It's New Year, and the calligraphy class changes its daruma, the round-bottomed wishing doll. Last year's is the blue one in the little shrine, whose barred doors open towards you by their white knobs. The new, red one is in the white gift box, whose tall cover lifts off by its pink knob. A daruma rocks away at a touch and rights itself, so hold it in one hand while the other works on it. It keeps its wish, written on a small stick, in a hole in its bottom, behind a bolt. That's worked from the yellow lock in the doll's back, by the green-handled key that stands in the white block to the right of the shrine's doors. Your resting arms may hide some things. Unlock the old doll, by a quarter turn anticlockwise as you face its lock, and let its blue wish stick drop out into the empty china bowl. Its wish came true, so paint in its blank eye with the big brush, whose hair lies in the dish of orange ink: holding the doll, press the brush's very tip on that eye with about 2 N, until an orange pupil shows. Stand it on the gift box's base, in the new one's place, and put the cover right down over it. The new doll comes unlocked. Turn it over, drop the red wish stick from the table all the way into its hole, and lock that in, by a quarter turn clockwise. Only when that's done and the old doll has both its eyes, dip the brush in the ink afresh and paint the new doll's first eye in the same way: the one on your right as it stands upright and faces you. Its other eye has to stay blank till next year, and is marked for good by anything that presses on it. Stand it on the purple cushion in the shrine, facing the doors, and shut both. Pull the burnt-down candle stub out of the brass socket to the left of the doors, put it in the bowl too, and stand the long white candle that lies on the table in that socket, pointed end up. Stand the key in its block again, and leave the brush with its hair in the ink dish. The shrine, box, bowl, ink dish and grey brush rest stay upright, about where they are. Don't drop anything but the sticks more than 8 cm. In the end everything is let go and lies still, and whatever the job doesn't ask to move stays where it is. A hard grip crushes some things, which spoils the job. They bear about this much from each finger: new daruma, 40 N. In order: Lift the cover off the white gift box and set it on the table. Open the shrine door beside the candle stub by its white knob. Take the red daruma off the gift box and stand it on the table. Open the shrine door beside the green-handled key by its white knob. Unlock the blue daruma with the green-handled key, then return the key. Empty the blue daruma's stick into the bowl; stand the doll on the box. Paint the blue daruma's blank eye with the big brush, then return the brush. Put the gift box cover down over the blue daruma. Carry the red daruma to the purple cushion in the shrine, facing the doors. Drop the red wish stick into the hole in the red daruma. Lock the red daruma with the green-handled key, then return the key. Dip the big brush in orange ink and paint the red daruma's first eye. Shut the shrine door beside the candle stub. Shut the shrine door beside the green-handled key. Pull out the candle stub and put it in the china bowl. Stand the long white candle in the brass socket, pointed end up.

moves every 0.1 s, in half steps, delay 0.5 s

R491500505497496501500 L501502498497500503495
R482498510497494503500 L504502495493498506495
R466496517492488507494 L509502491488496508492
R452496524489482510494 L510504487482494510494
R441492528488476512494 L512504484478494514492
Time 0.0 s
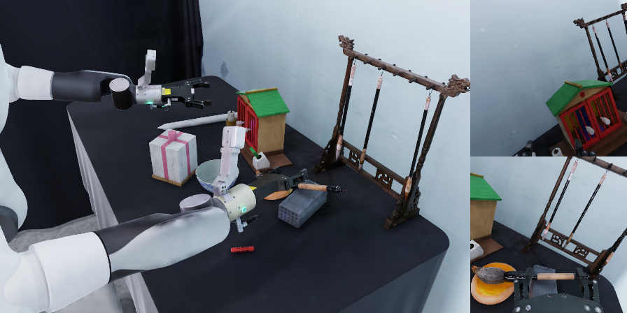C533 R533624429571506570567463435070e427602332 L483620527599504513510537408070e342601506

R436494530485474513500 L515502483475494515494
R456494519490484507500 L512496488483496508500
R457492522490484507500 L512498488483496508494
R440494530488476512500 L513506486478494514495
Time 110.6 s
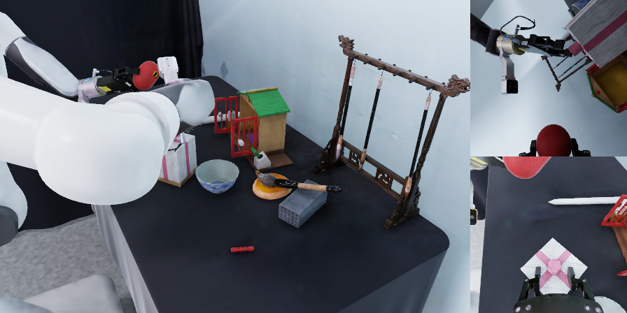C533 R461621467480565573597501526043e465555343 L442595499592472472540569561056e325562530

R521522446495536506500 L509476500533506480490
R526524444493536506500 L510478498533506482490
R525522445493536506500 L508480497528506482490
R525520445491536505500 L507482499525504485490
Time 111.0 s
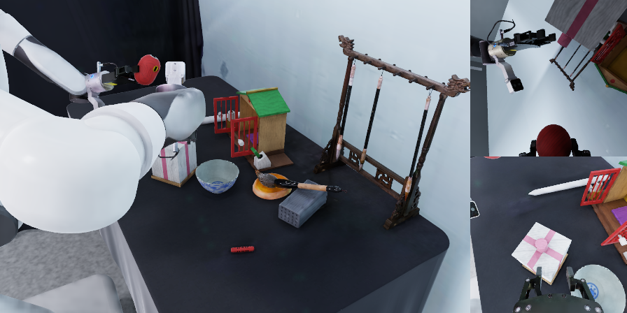C533 R467623458494567574600504505039e462555334 L443592498587468461550549571056e327563531

R522520446493536506494 L504486500518504490490
R524520447493536506494 L504488502512502492490
R525522445493536506494 L502496501506500496490
R524520447494536504500
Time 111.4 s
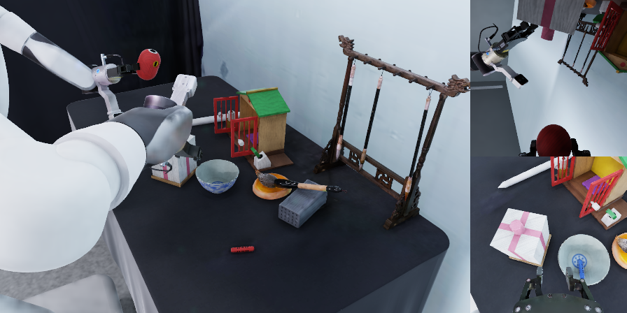C533 R474628446513571569596507474038e457558325 L445587498579468448559521578056e329563531

R524522447493536506500
R524520447493534506500
R527520446494536504500
R524520447493536506500
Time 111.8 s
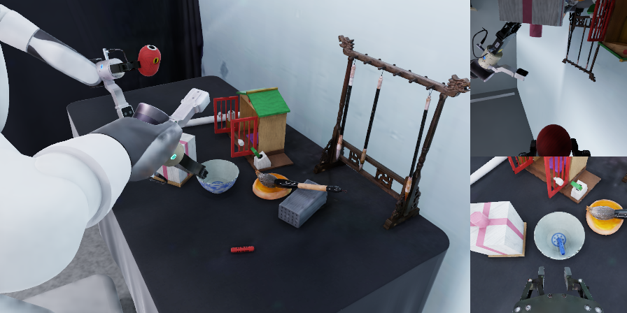C533 R479631436526575560587508452032e454558321 L446586498577470444562511578056e330563532

R522520448493536506494
R528518449494536504494e493516497
R526522448493536506494e494518499
R524524447493536506500
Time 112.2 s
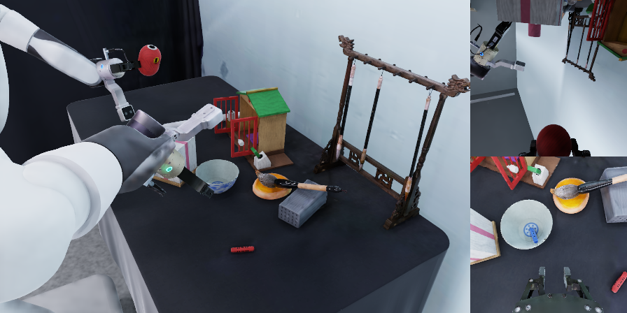C533 R486636424540579546568508427030e452559318 L446585498577469444561510578056e330563532

R513514473497520503500
R513510477497518503500
R516512470497522503500
R516512470497520503500
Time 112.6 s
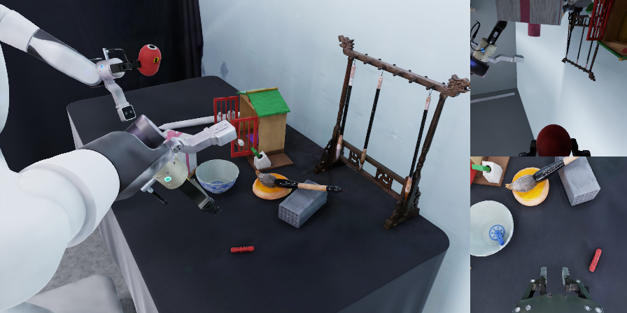C533 R490640414547583532549506413025e451561318 L446585498577469444561510578056e330563532

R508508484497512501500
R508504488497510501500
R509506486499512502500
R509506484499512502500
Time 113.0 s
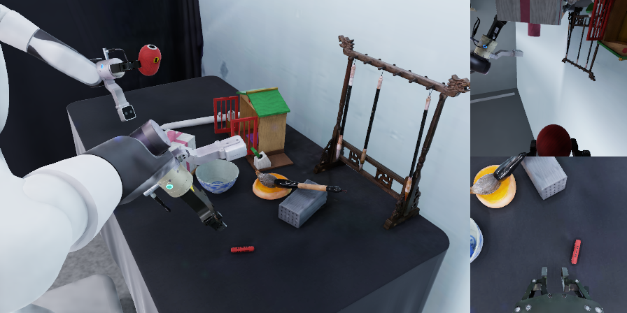C533 R494643406549585520532503405023e451562318 L446585498577469444561510578056e330563532

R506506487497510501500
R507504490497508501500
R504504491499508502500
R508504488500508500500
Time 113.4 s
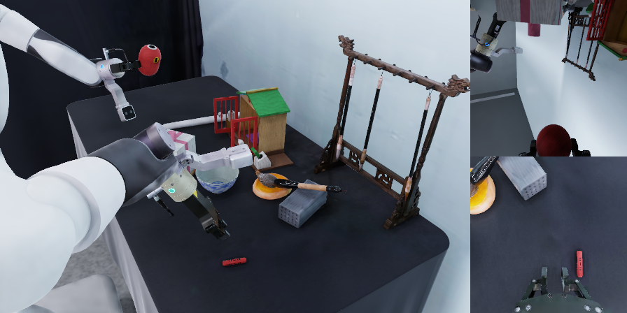C533 R496645402550586513522502402023e451563319 L446585498577469444561510578056e330563532

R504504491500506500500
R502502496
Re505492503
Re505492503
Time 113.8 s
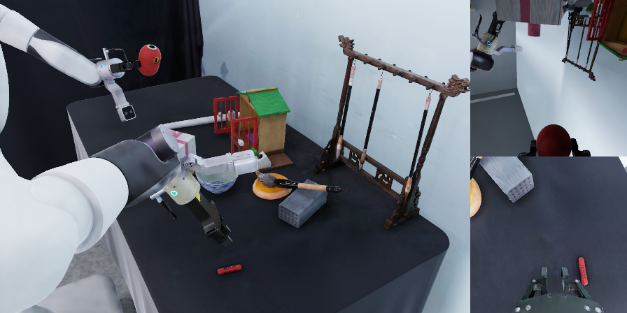C533 R497646399550586508515500401023e451564319 L446585498577469444561510578056e330563532

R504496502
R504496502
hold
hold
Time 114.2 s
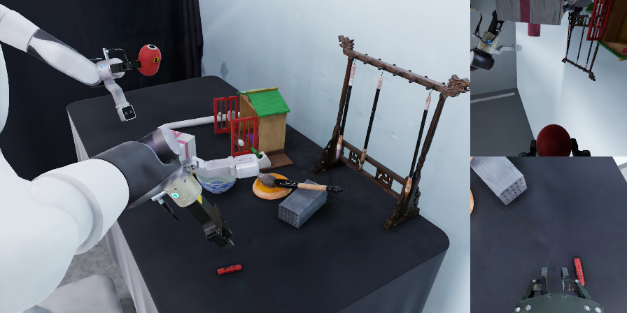C533 R498647397550587506511500401023e451564319 L446585498577469444561510578056e330563532

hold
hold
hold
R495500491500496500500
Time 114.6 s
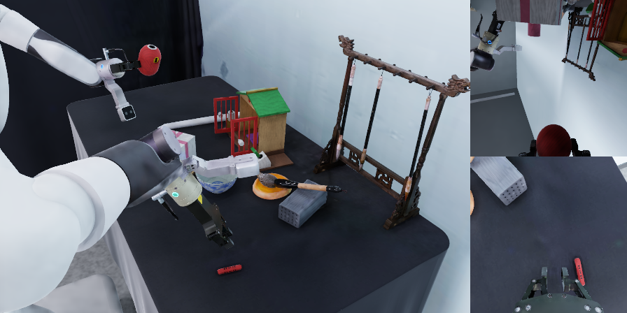C533 R498646398550586506511500401023e452563320 L446585498577469444561510578056e330563532

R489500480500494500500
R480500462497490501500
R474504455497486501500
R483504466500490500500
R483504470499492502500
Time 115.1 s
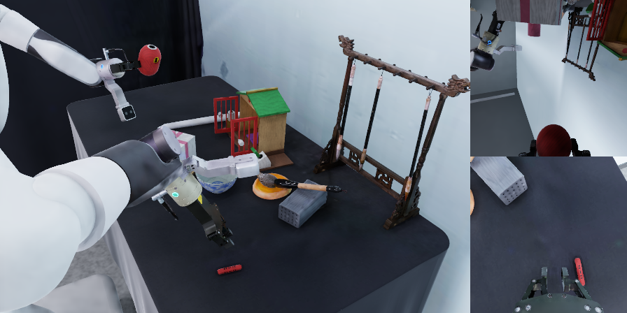C533 R498646398550586507512501401023e451562318 L446585498577469444561510578056e330563532

R483502475499492502500
R486502474498494499500
R488502479498494499500
R486502483
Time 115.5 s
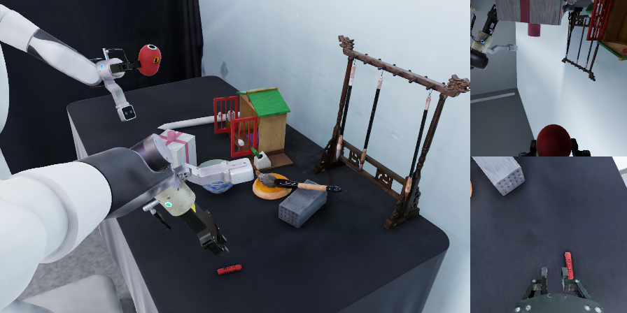C533 R495646392550586510519500402023e447559313 L446585498577469444561510578056e330563532

R492502490
R492502490499496502500
R492502490500494500500
R491502485500496500500
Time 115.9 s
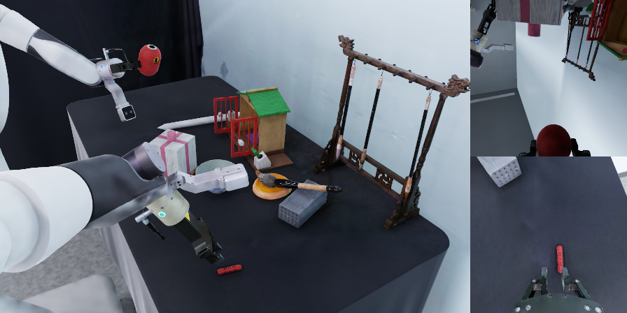C533 R493646387549586513525500403023e444556309 L446585498577469444561510578056e330563532

R489502486
R493502490
R495502497
hold
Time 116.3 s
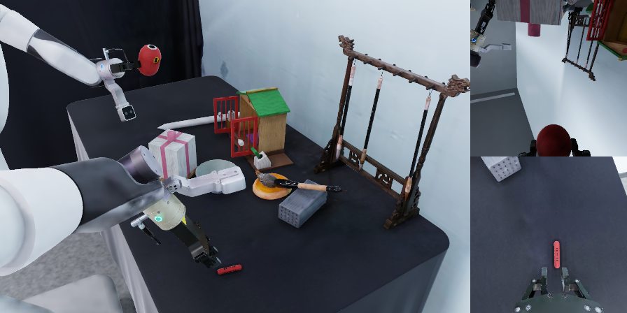C533 R492646384549586514528500404023e441554306 L446585498577469444561510578056e330563532

hold
R499504502
R502506501500498500500
R504510502
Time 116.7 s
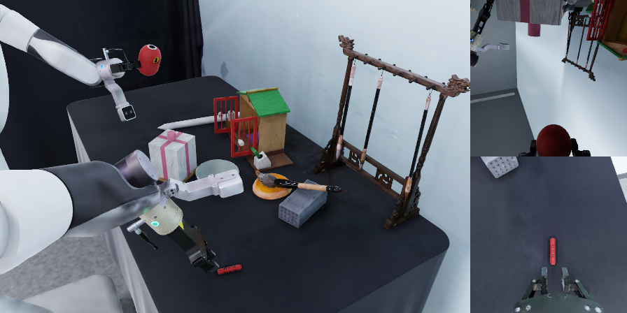C533 R491647383548586514528500404023e440552305 L446585498577469444561510578056e330563532

R505514503
R503512503
R505510504
R507512503
R505510504
R503512503
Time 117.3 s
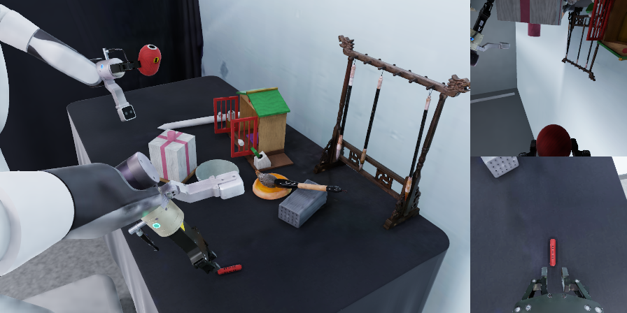C533 R491648383548586515529500404023e440553305 L446585498577469444561510578056e330563532

R505512503499498502500
R505510503
R505510504
R505512504
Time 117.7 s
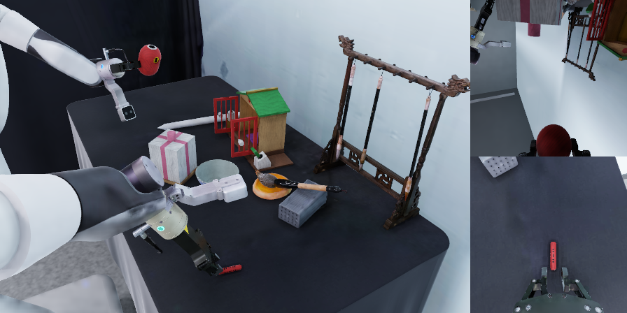C533 R493650383548586515529500404023e441554306 L446585498577469444561510578056e330563532

R503512503
R502512501
R501512503
R501514503
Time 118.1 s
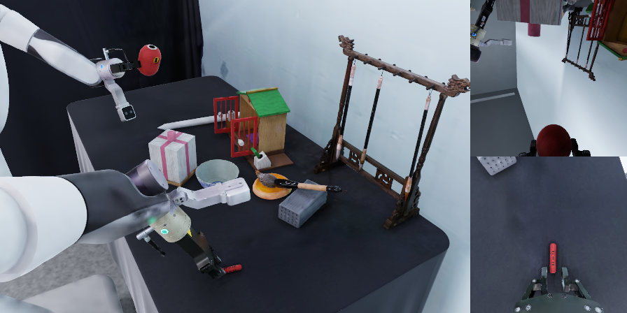C533 R494652384548587515529500404023e442555307 L446585498577469444561510578056e330563532

R501514503
R499512502
R497512501
R500500500500500500500
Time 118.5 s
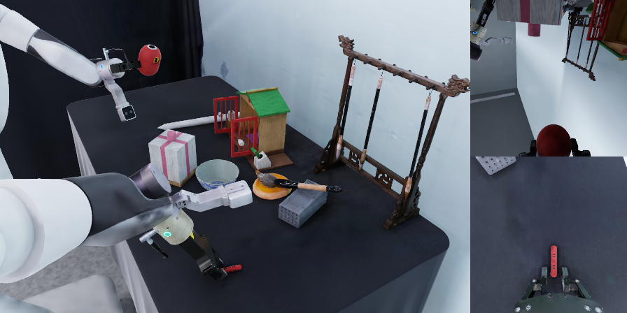C533 R495654384548587515529500404023e443556308 L446585498577469444561510578056e330563532

R500500500
hold
hold
R498502499500500500478
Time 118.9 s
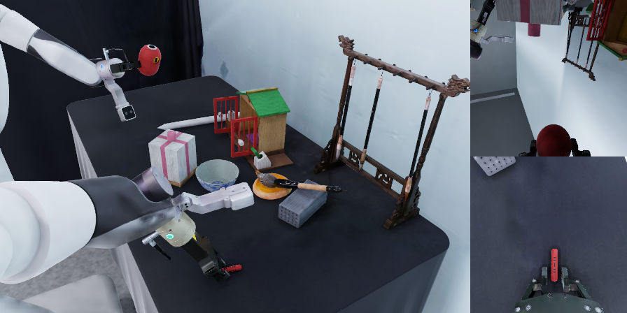C533 R496655385549586515529500404022e444557309 L446585498577469444561510578056e330563532

R498502499500500500478
R500500500500500500489
R500500500500500500493
R500500500500500500493
R500500500500500500493
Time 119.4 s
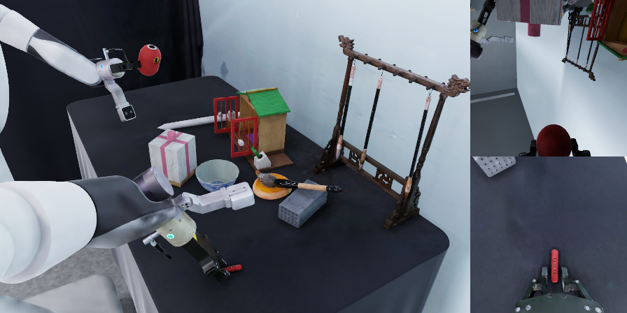C533 R496655385549586515529500404011e444557309 L446585498577469444561510578056e330563532

R500490500 L505500494
R500480500 L509502489498498499490
R502462501 L516504479498494499490
R505448504499498497493 L522506471497492501490
R505444509495492491492 L530508459496490500490
R503444512494486489493 L537510453494488499490
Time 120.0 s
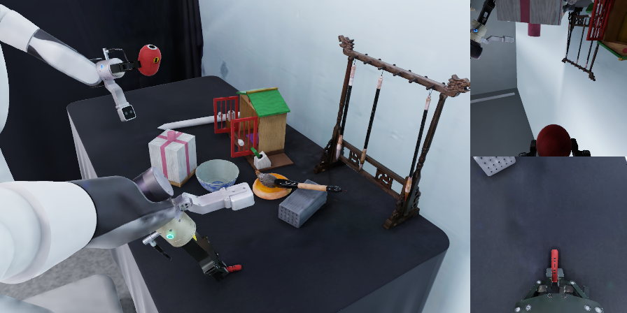C533 R496655385548586515530500404009e444557309 L446586498577469444561510578056e330563532

R500456520491480487493 L538510447492488498490
R503466521487476481492 L538510447494488499490
R498476528487474481493 L532510455495490502490
R493482530484472482492 L526506463496492500490
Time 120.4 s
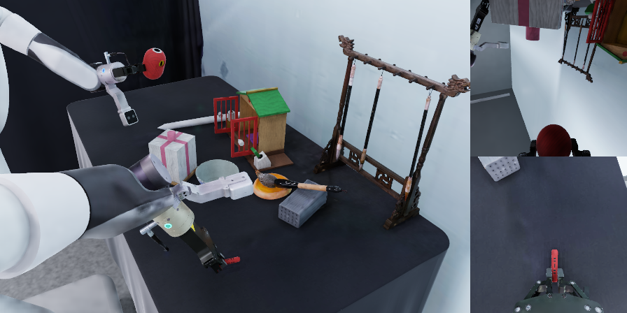C533 R495647385549586515532498405009e442554307 L451587492581469450555511582056e333566531

R493482530484472482492 L519504473496494500490
R493482530486472483493 L514502480
R494482528485472480493 L507502490
R493480530485472480493
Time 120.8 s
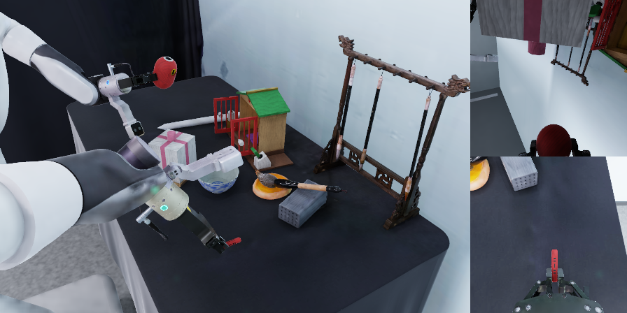C533 R496640389557581516546485413009e442554307 L459590483585467459547515587056e337573529

R493482530486472483493
R496480529484472482493
R493482530484472482492
R492482532487472481493
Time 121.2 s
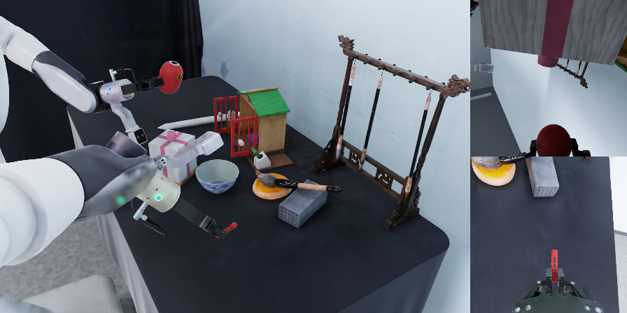C533 R495637393564575518558469425009e444555309 L462590479586466462545517588056e340576527

R493482530486472483493
R494482528484472482492
R496480529485472480493
R493482530484472482493
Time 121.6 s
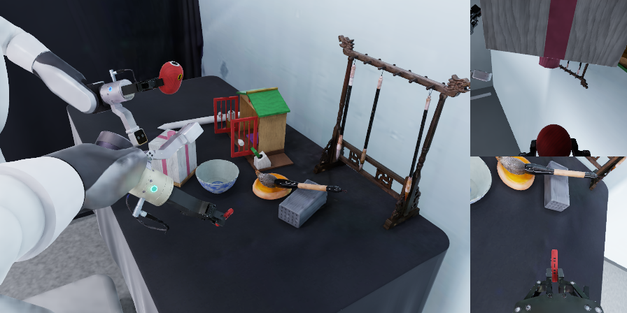C533 R494632399570567524567450445009e445556310 L462590479586467462545517588056e340577527

R493482530484472482492 Le494508495
R496480529487472481492e498500499 Le494508495
R494480528486472483492e499498497
R494484523484472482492
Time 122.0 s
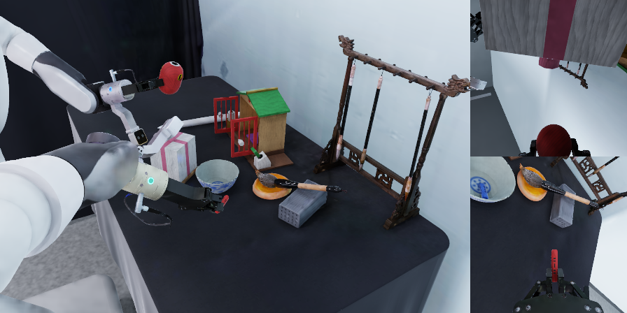C533 R493629404573561531568437463009e446556311 L462591479586467462545517588056e340577527

R495482524485472480492
R496482522484474482492
R497480525484474482492
R499478526485472480492
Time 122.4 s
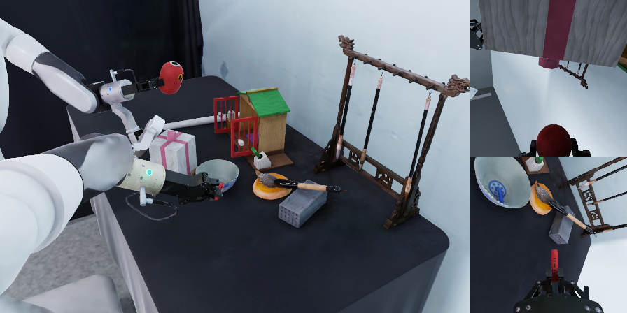C533 R492625410574554540564424485009e447556312 L462591479586467462545517588056e339577527

R497478525485472480492
R497478525485474480492
R499478526485474480492
R498478528485472480492
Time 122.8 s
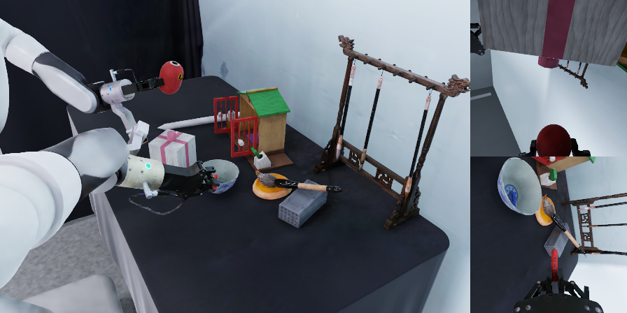C533 R491623415572550549553416508009e448554312 L462590479586466462545517588056e339577527

R499478526485472480492
R499478526485472480492
R502478525485474480492
R502478525485474480492
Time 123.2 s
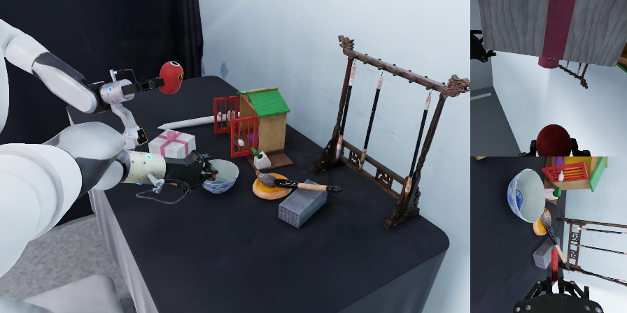C533 R490619421568546558537411528009e449551313 L462590479586467462545517588056e339578527

R499478526485472480492
R499478526485472480492
R499472530485474480492
R497466536485474480492e506492507
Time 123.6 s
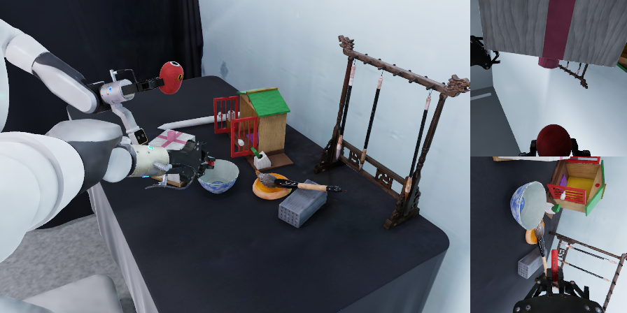C533 R488615426561544566517412544009e449548313 L462590479586467462545517588056e339578527

R491454544485474480492e510490511
R488448550484478482492
R490456541491484487492
R489452543492486490492
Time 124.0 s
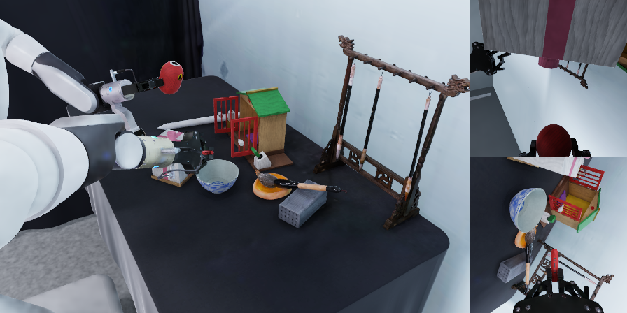C533 R488612431553545572494417556009e450545314 L462590479586467462545517588056e339578527

R485450546486484487492
R483436556487482485492
R489458534493488490492
R490458535493488490492
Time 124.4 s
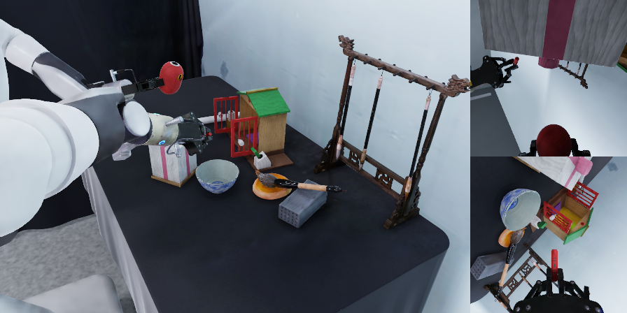C533 R486605439546548575475426563009e453542317 L462590479586467462545517588056e339578527

R489454543488486488492
R486438555487484485492
R490458535493490490492
R490456537493490490492e511486529
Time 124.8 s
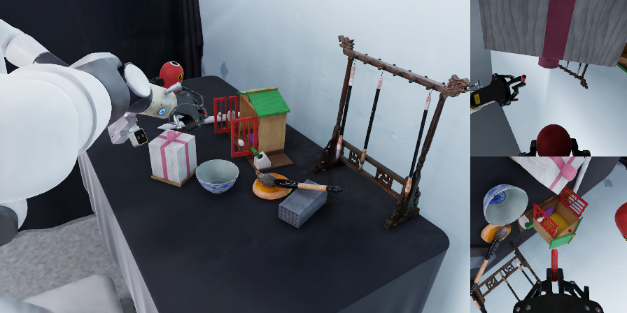C533 R483595448542551575462435566009e457536324 L462590479586467462545517588056e339578527

R487452542487486490492e514478542
R482442553488484488492
R490460535493490490492
R490458537492488490492
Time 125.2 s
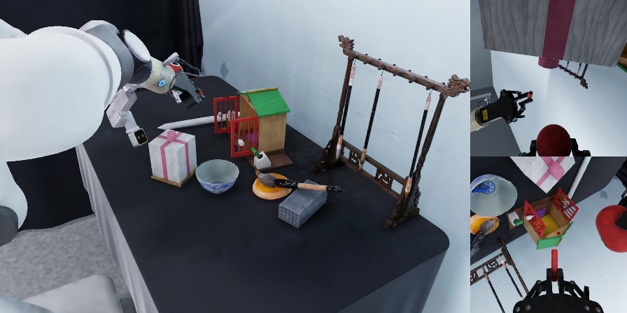C533 R481588455539555574454443567009e460531330 L462590479586467462545517588056e339578527

R487452542486486487492
R486440551489486486492
R489460534493490490492
R490470531493490492492
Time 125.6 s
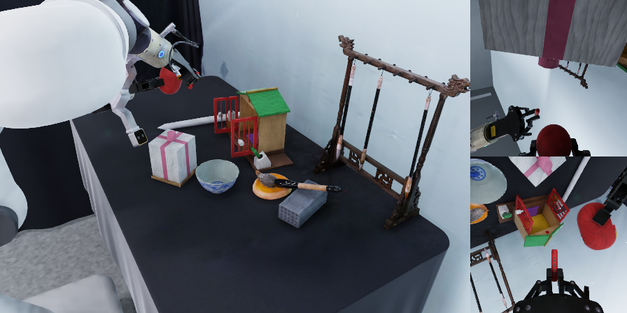C533 R478580463537558572444451567009e462526337 L462590479586467462545517588056e339578527

R489474528491490491492
R488472530495492491492
R489478524496494494492
R492486516495496496492
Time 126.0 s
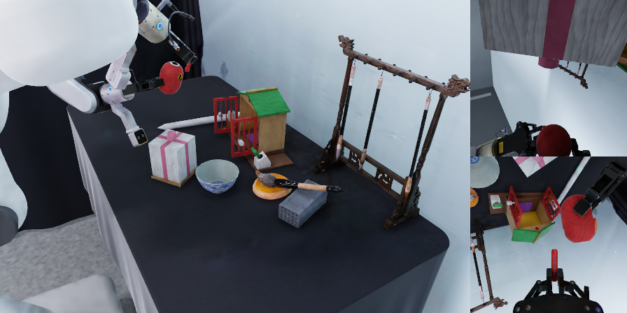C533 R476572470535562570436461566009e463520346 L462590479586467462545517588056e339578527

R493490515495496496492
R491494514497496497492e501502516
R490496513497496497492e502502514
R491500511
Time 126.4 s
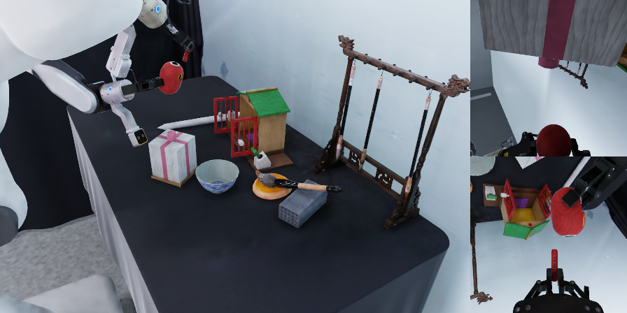C533 R474567476534564569430468564009e463516352 L462590479586467462545517588056e339578527

R492504507
R495510502
R496510500
R496506500
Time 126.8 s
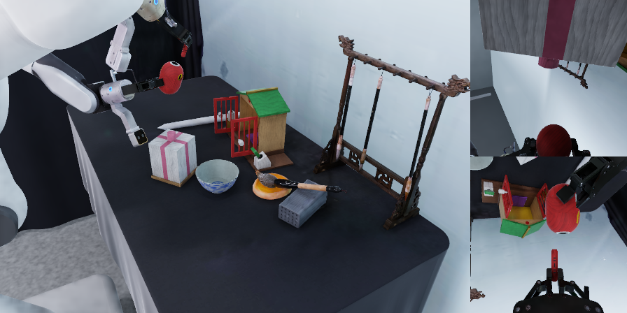C533 R472566478534565568428472563009e463515355 L462590479586467462545517588056e339578527

hold
hold
hold
R493502501500498500492
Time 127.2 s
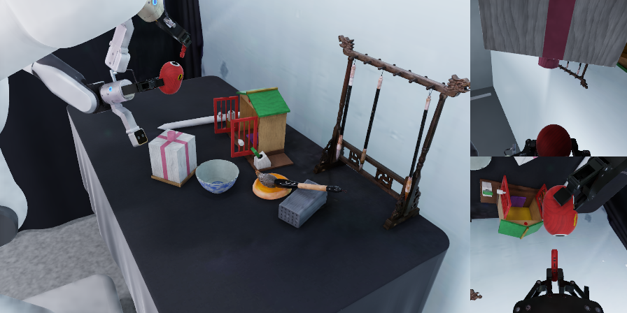C533 R471567479534565568427472563009e463515357 L462590479586467462545517588056e339578527

R488504501501496498492
R486506502
R486508502
R488508501503498499492
R491508500
R495508497
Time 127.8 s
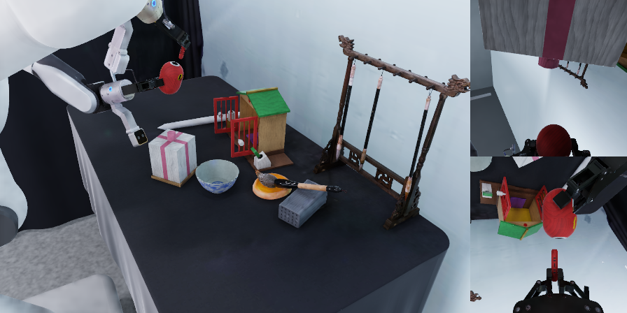C533 R470567480533565569426473562009e463515357 L462590479586467462545517588056e339578527

R500504500
hold
hold
hold
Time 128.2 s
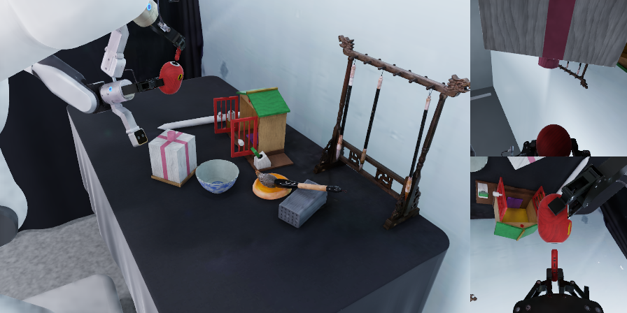C533 R468568480533564570425473561009e463516357 L462590479586467462545517588056e339578527

hold
hold
R502502501
R502506501
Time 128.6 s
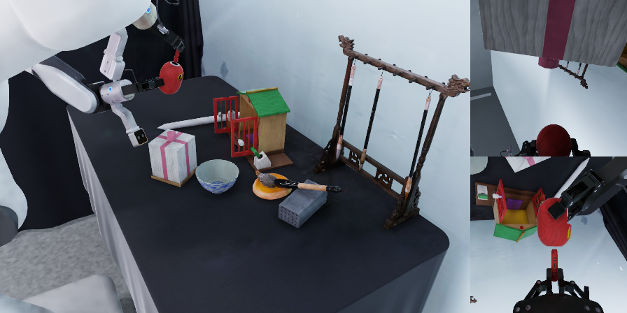C533 R467569480533564570425472560009e463516357 L462590479586467462545517588056e339578527

R499510502
R497512501
R493514501
R491516500
R491518500
R491516500
R489518499 L498496499
R500500500500500500492 L497496497
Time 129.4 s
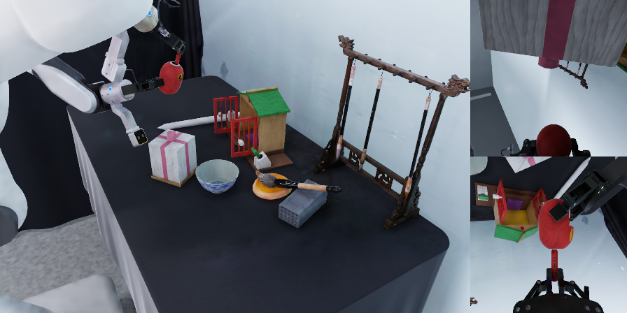C533 R468571480533563570426472561009e464517357 L462591479586467462545517588056e339578527

R500500500 L497496497
L497496497
L499496497
L499496497
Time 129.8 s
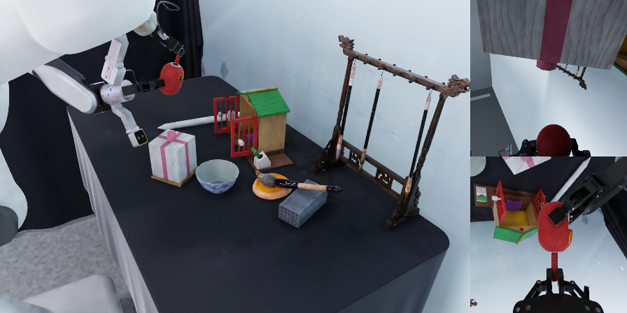C533 R467572481534563570426472561009e464517358 L462591479587467463544517588056e339578527

L499496497
R499500497 L499498497
R497502497 L499498497
R495502496 L499498497
R495506496
R495510497
R493514497
R492520498
R490524498
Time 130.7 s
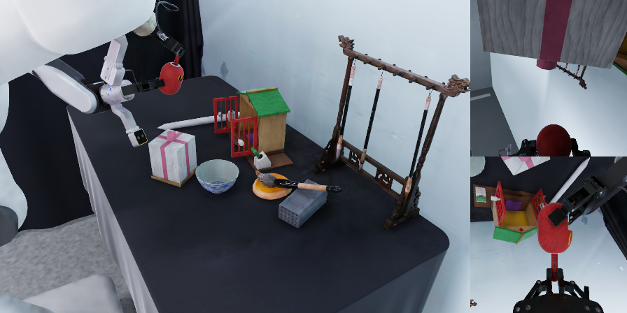C533 R467572480534563570426472561009e464517358 L462591479587467462545517588056e339578527

R488528497
R488524497 L501496498
R496510500 L503502503
R496508500 L503502503
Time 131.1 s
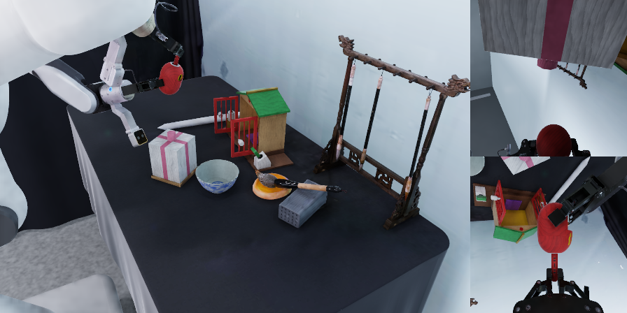C533 R467572480534562571426472561009e464518358 L462591479587467462545517588056e339578527

R498508499
R498504499
hold
hold
